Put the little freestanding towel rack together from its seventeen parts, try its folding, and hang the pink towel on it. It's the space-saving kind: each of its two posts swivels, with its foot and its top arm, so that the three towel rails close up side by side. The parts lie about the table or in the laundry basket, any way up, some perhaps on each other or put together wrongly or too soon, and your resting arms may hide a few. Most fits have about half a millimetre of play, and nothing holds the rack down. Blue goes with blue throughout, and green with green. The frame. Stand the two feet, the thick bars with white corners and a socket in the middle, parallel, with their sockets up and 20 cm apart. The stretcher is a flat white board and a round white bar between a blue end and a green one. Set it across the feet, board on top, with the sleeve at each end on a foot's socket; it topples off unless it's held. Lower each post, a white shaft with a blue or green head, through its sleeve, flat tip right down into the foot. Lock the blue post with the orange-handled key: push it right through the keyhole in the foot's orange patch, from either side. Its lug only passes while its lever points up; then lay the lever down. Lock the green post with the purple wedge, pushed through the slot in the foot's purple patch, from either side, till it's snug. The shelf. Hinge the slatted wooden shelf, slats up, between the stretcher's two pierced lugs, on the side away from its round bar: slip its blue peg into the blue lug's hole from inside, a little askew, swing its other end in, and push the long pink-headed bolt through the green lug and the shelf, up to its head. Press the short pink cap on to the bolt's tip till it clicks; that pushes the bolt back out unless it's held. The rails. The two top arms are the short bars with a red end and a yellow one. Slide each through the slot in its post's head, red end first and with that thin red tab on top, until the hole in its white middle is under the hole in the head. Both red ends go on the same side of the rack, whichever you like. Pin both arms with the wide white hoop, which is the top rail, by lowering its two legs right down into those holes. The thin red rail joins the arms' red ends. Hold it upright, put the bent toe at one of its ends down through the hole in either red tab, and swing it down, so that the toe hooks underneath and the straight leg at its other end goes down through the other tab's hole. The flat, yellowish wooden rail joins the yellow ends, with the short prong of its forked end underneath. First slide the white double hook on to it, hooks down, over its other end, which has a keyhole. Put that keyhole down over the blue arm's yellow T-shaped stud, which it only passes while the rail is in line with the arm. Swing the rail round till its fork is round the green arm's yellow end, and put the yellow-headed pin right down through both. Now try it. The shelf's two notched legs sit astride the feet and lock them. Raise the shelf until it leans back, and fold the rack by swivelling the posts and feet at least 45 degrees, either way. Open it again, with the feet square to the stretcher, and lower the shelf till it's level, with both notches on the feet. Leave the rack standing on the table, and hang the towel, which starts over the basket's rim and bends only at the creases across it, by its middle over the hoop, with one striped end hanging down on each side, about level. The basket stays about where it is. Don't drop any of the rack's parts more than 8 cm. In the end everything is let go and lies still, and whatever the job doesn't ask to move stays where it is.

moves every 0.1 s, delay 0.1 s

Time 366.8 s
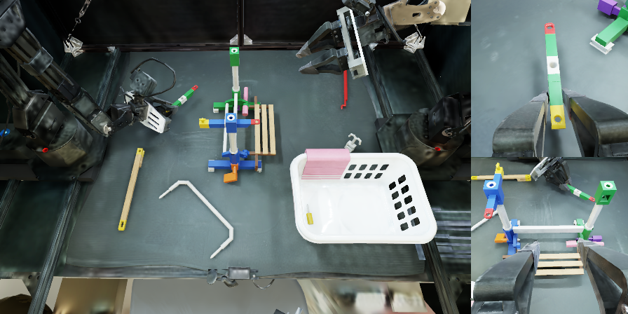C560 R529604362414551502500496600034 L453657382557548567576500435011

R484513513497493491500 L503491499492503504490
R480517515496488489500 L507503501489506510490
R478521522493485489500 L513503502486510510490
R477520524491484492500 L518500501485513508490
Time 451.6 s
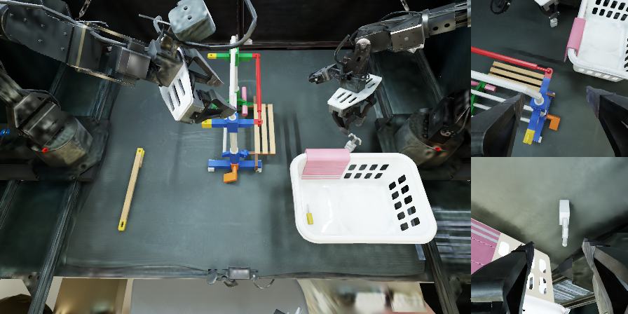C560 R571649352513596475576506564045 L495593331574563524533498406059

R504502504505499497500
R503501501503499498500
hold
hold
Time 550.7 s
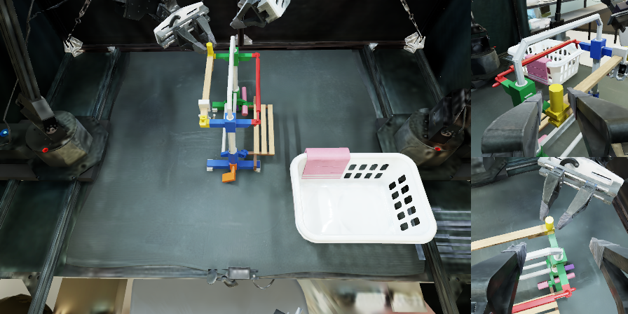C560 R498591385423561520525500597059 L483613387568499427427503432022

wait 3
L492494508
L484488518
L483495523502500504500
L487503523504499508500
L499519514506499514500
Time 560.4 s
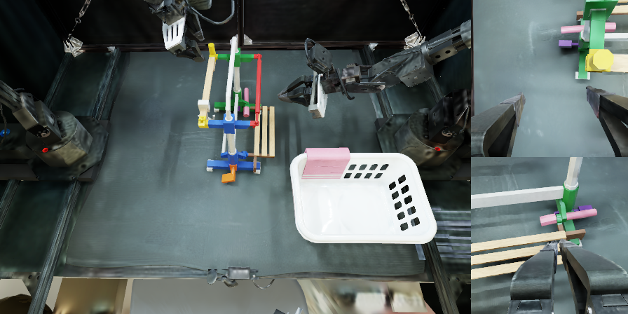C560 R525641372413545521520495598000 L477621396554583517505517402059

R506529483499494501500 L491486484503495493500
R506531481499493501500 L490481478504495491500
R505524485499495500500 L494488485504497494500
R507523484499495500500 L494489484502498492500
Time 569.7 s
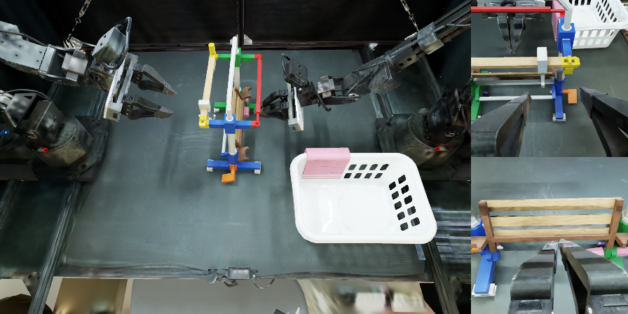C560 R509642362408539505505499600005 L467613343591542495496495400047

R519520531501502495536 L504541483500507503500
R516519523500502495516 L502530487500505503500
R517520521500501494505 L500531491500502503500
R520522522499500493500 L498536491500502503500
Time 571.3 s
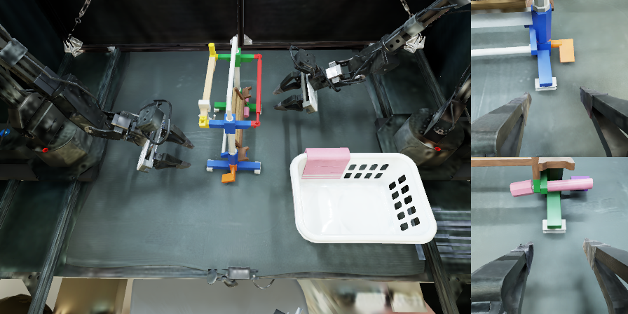C560 R524658384415552505506499600046 L470654336586550491492497400047

R505505499 L495510504
R504503499 L496510504
R503503499 L496510504502499501500
L496509505
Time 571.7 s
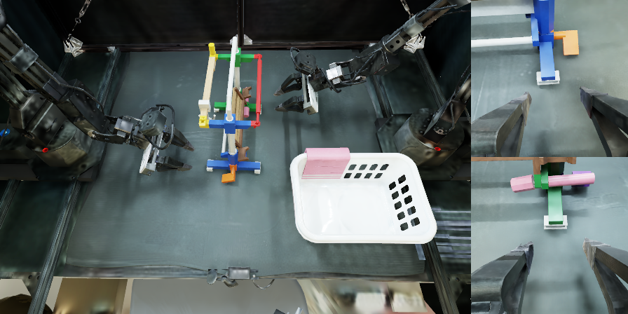C560 R525659384416553505506499600046 L470657337586551493493498400047

L496506504
L496502502
L496501502
L497500502
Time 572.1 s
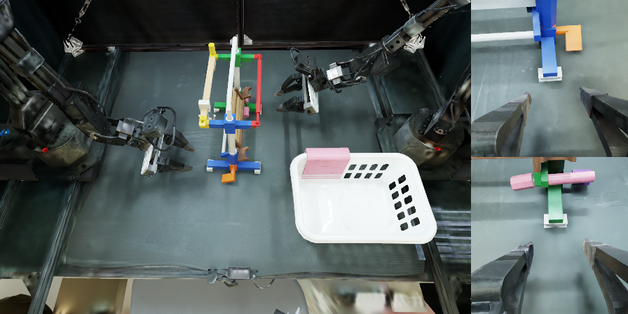C560 R525659384416554505506499600046 L470659337586552494494499400047

L496500502
L496500503
L496500502
L498499502
hold
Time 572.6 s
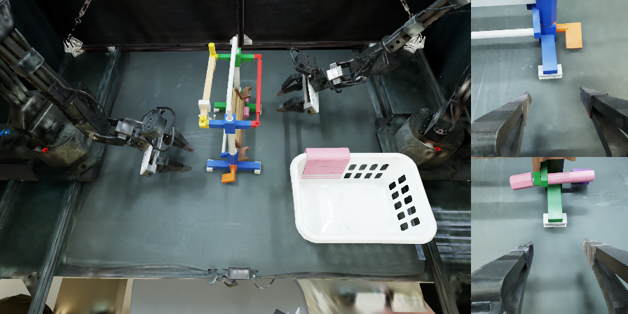C560 R525659384416554505506499600046 L469659337585552494494499400047

hold
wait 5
R489506500 L510506500
R480510501 L519511500
R475510502 L523513500
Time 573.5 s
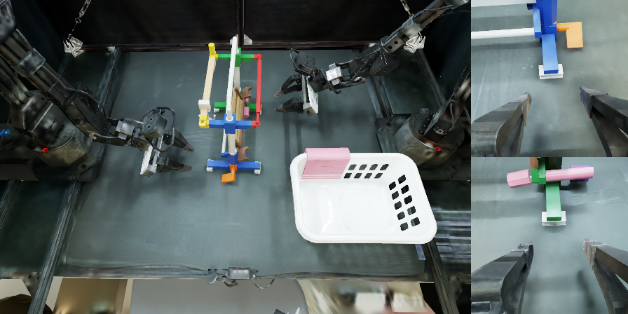C560 R524661385416554506507500600046 L470660338585552494493500400047

R481505500500500501500 L517508499
R483503501 L514507499
R483503501 L514507498
R484504500 L514506498
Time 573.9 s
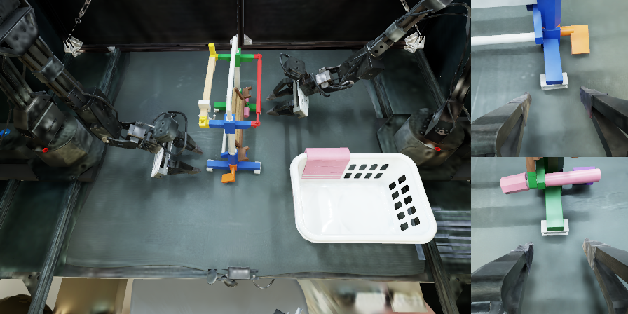C560 R519664385417555506508501600046 L475664338585552494493501400047

R485503500 L512505499
R487501500 L511504499
R487500500 L511504499
R487500499 L510505499
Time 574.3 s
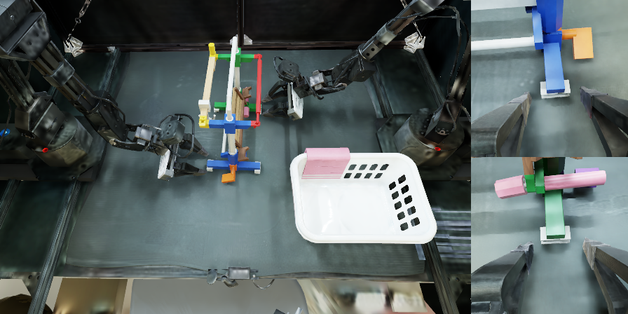C560 R516667385417555506508501600046 L478665337585552494493501400047

R487499500 L510504499
R488499500 L509503499
R491498499 L507501499
R494498499 L505500500
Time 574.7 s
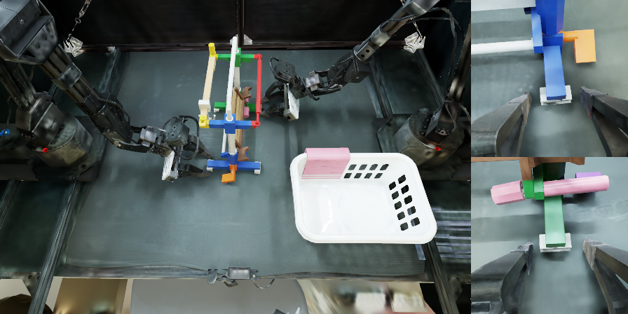C560 R514667386416554507508501600046 L480667337585552494493501400047

R495497498 L504500500
R495497498 L503500499
R495497498 L503500499
R496498499 L503500499
R497498500 L503500499
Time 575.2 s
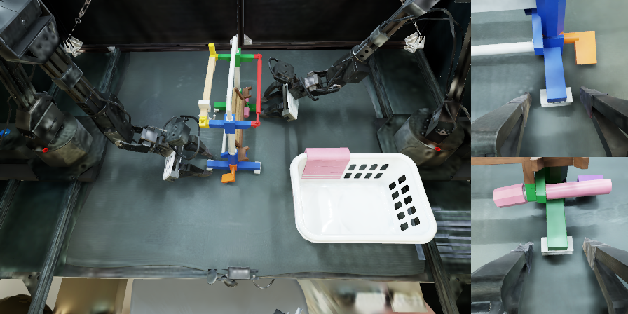C560 R513667385416554506508500600046 L481667337585552494493500400047

R498498500
hold
hold
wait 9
R500500500500500500460 L500500500500499500460
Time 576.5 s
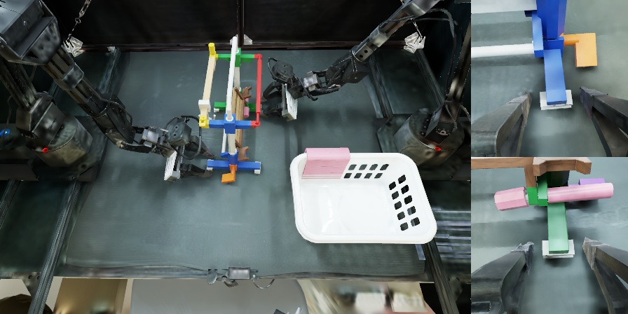C560 R512667385416554506507500600046 L481667337585552494494500400047

R500500501500500500460 L499500500500499500460
R500499501500500500468 L500499500500500499468
R500500501500500500472 L499500500500500500472
R500500500500500500472 L500499501500500500472
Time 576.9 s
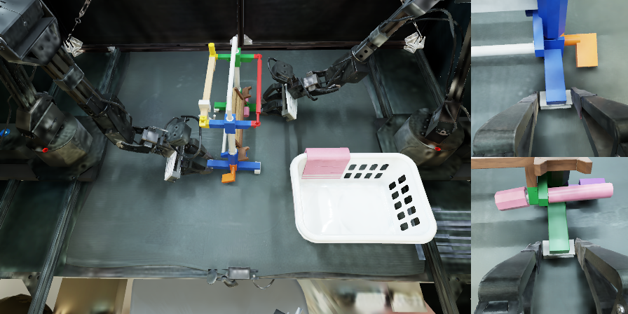C560 R512667385416554506507500600030 L482667337586552495494499400030

R500500500500501500471 L500500500500500500472
hold
hold
hold
hold
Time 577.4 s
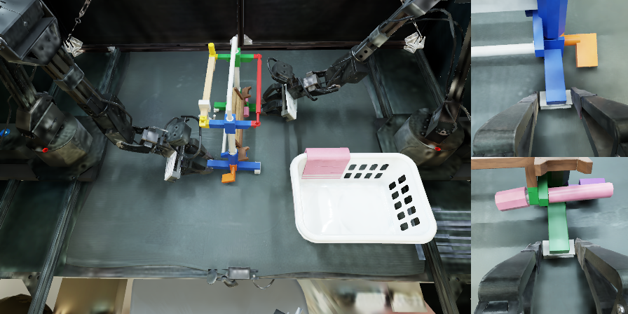C560 R512667385416554506507500600030 L482667337586552495494500400030

R501500503500496500490 L500500498500496500490
R501500505500491500490 L499500495500491500490
R500500506501486500490 L500500494500487500490
R500500507501484500490 L501500493500485500490
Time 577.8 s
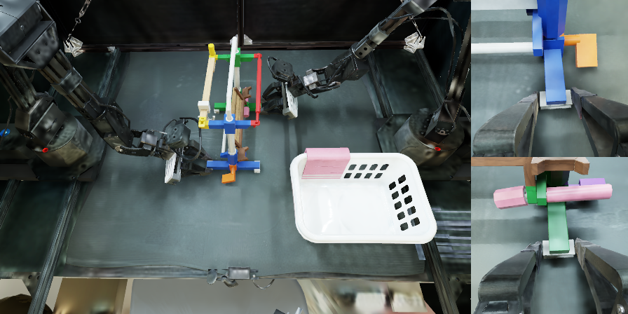C560 R512667386416554501501500600030 L481667336586552500501499400030

R499501509500483500490 L502500493500483500490
R499500510500482500490 L502500492500481500490
R498501510500480500490 L503499492500480500490
R498500511500480500490 L503500491499479500490
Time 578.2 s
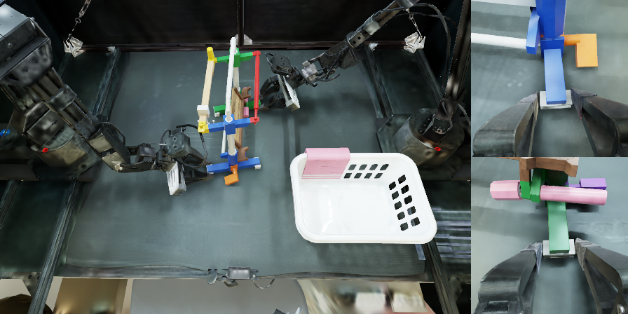C560 R512667389418554484480500598030 L482667333584552518521500402030

R498500511500480500490 L503500492499478500490
R497499511500479501490 L503500492500478500490
R496500510500479500490 L504500492500479500490
R496500509500479500490 L504500492499478499490
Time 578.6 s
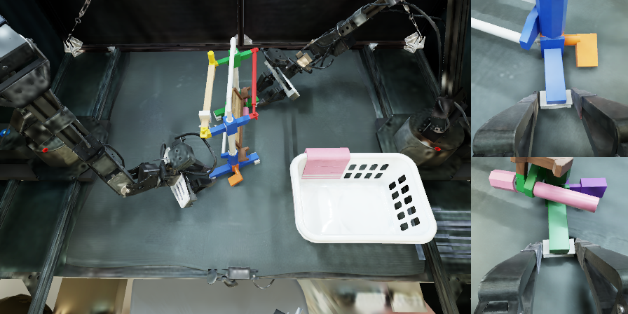C560 R510667392424554464456500590030 L483667330577552538544500410030

R496499509501480500490 L505500493499479500490
R496500508500482500490 L505500493500481500490
R497500506500488500490 L504500496500487500490
R497499506500489500490 L504499496500488500490
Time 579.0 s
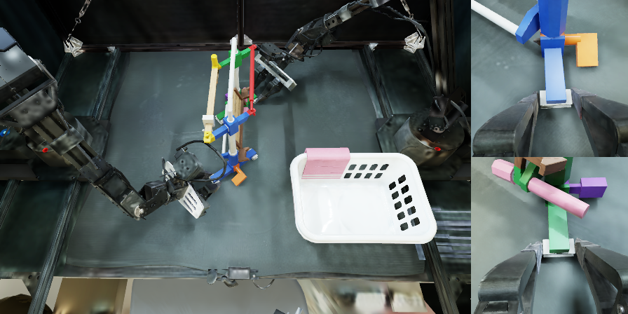C560 R509667395434554447437499578030 L485667327566552554564499423030

R496498508500488500490 L504499497500487500490
R497499505499490500490 L504499496500490500490
R497499505500491500490 L504499497500490500490
R496499505500490500490 L505499497500489500490
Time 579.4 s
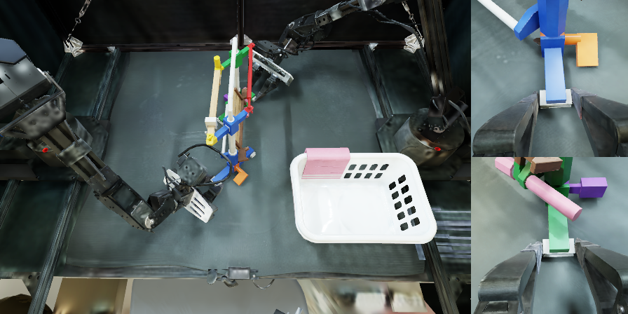C560 R508667396442554439427499569030 L486667326558552562573499432030

R497499504500493500490 L503499498500493500490
R497498503 L502499499500497500490
R498498502 L502499500
R498498501 L502499501
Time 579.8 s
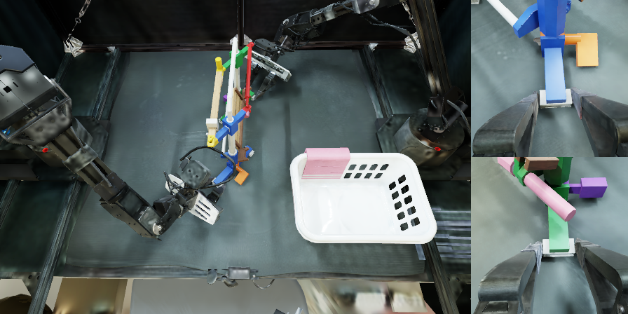C560 R507667397447554435422499563030 L486667325554552567578499438030

R498498501
R498498501
R498498501
R499499501
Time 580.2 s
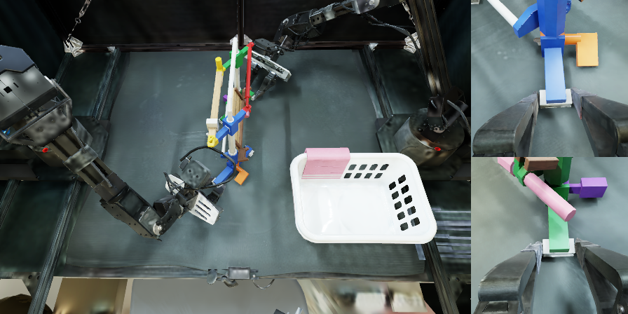C560 R507667397447554435422499563030 L486667325553552567578499438030

hold
hold
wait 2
R501499499500505500490 L499499502500504499490
R503499497500509500490 L497499503500509500490
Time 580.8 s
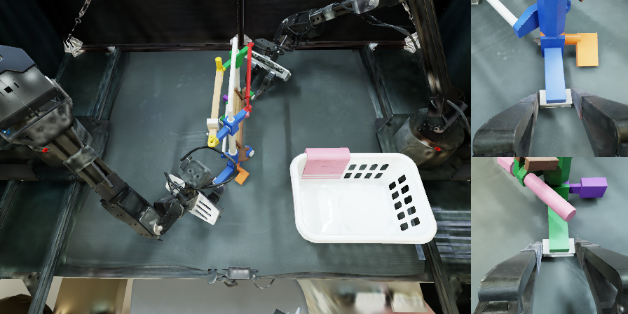C560 R507667397446554435423499563030 L487667325554552567578500437030

R506499495500513500490 L494499505499513500490
R507498494501515500490 L493499505499515500490
R509499493501516500490 L492499507500516500490
R509499493501517500490 L492499507500517500490
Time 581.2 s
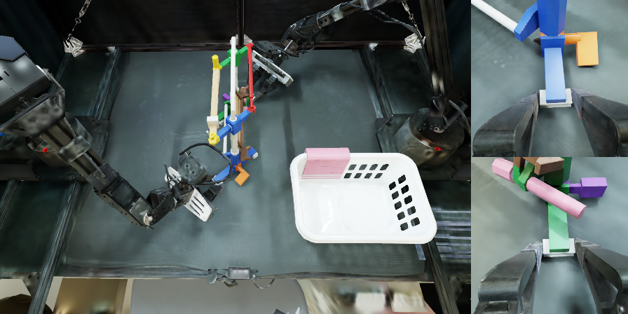C560 R507667396437553444434500575030 L486667327563552558567499426030

R509498493500518500490 L491499508500519500490
R509499490500519500490 L491499508500520500490
R508499490500520500490 L492499508500521501490
R507499489500520500490 L492499508500521501490
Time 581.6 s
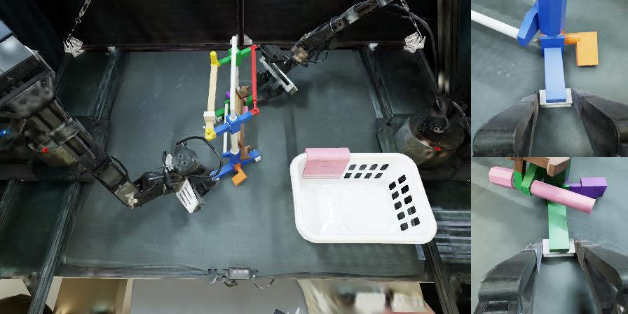C560 R510667394426553460452500588030 L484667330575551542550499413030

R506498488500520500490 L493499508500521500490
R507499487500520499490 L493499507500521500490
R506499487500519499490 L494499507500521500490
R505499488500517500490 L494499507500519500490
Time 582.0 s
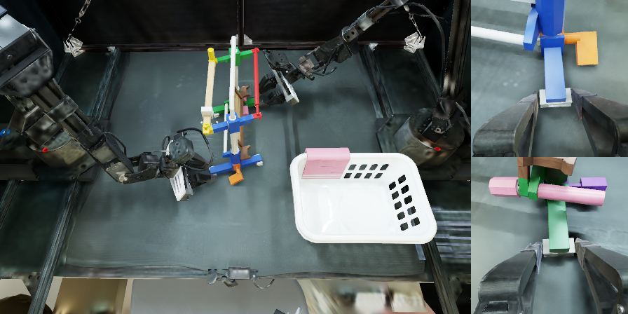C560 R511667390418554479475500597030 L483667333583551523527499404030

R504499492500512500490 L494499504500513500490
R505499492499511500490 L495499504500511501490
R505499491500512500490 L495499504500513500490
R504500492500509500490 L496499502500510500490
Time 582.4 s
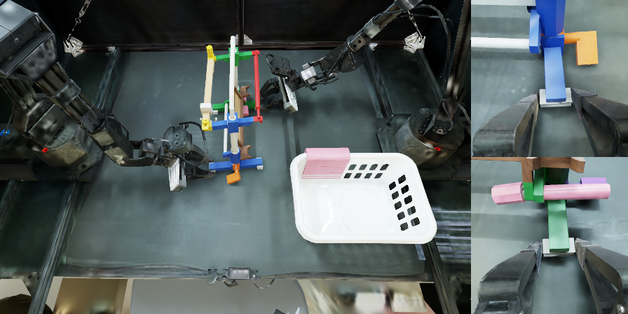C560 R511667388416554494492500600030 L483667335585551509510500401030

R503499493500509500490 L495499503500510500490
R503499492500509500490 L496499503499510500490
R504499494500507499490 L496499502499508500490
R504499496 L495499500500504500490
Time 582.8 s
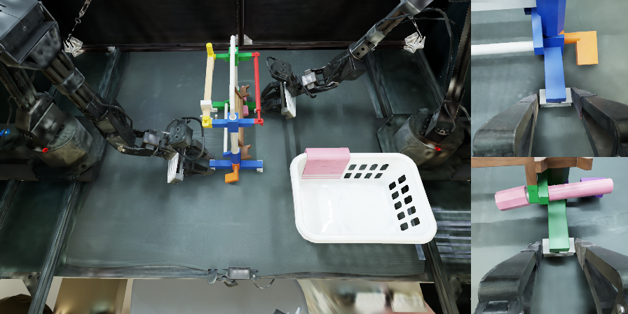C560 R511667386416553504504500600030 L483667337586551498498500400030

R504500497 L495500499
R504500497 L496499498
R504500497 L496499498
R505500497 L496499498
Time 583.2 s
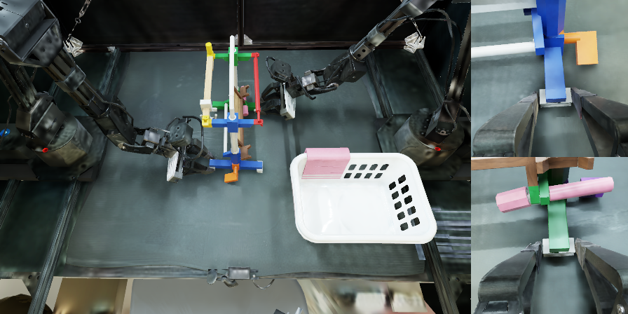C560 R511667386416554505507500600030 L482667338586551497496500400030

R503500498 L497499498
R502500499 L498499499
hold
hold
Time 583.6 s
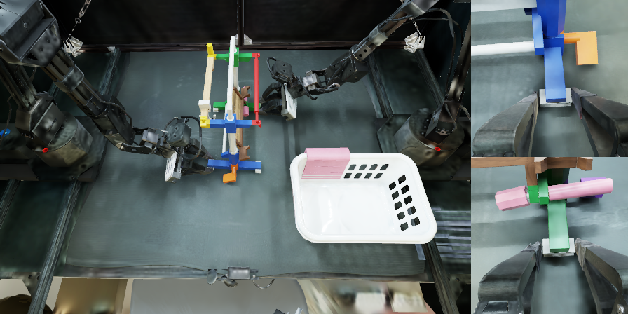C560 R512667385416554505506500600030 L482667337586552496495500400030

hold
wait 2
R500499500500500501514 L501499500499500500514
R500500499500500501514 L500500500500500500514
R500500499500500500512 L501499500500500500512
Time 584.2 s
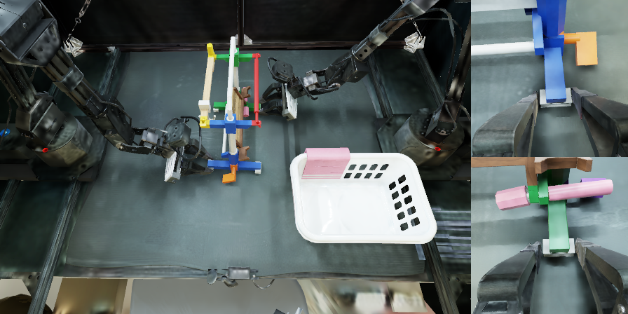C560 R512667385416554505505499600036 L482667337586551496495500400036

L500502501
R501502500 L499503500
R501502501 L499503501
L499502500
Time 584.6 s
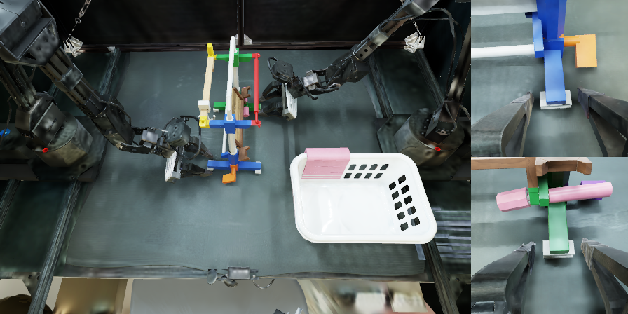C560 R512666385416553505505499600042 L482666337586551496496500400042

hold
hold
hold
hold
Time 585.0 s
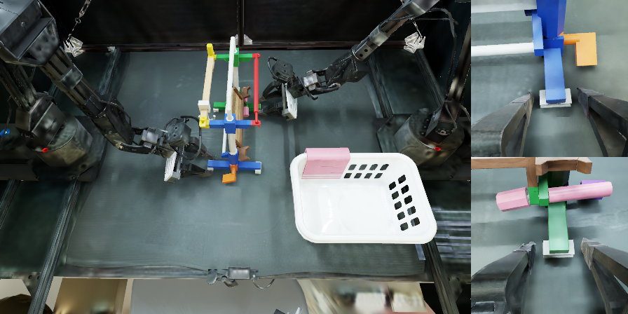C560 R512666385416554505505499600042 L481667337585552496496500400042

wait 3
R510494499 L489493501
R521488499 L477487501
R523476494501500502500 L479478510500499496500
R521469489501500504500 L485473516501499492500
R507468479502499505500 L500474525501499488500
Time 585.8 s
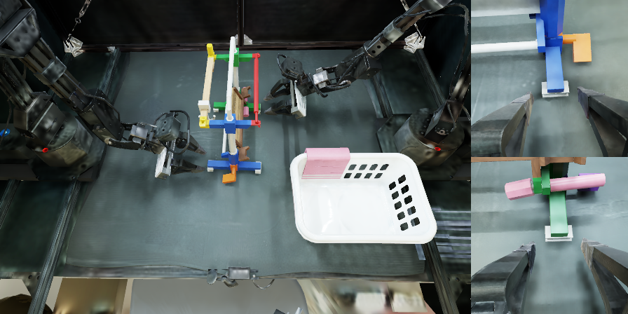C560 R519662384416553505505499600042 L476661338587549496496499400042

R496470474502500506500 L510478530501499486500
R489473468501499507500 L516480530501498485500
R487474466501498507500 L515483529500499486500
R488476468500499507500 L514483525499501486500
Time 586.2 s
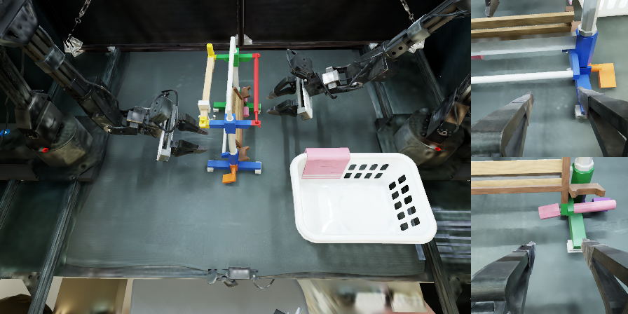C560 R518652375412547506506498600042 L480652348594533498498502400042

R490479470500499506500 L513484525499501487500
R493483477500499505500 L510488518499501490500
R490488483500499503460 L512491513498501493460
R488492488500499502460 L512495509498501495460
